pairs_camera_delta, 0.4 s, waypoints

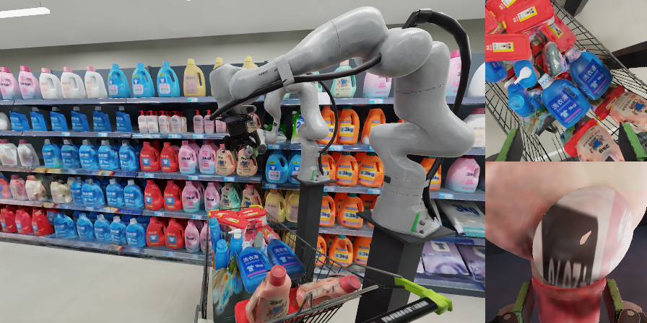R 26 -151 1480, -32 -18 93, -95 7 -31, 68. L 15 -20 713, 28 85 45, 91 -9 -40, 88. Camera 1394, 0 -97 -23

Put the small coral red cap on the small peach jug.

R: position x=-2 y=+1 z=+4 rotation rx=-6.4 ry=+0.7 rz=-2.9 grip=-39 | L: grip=-1
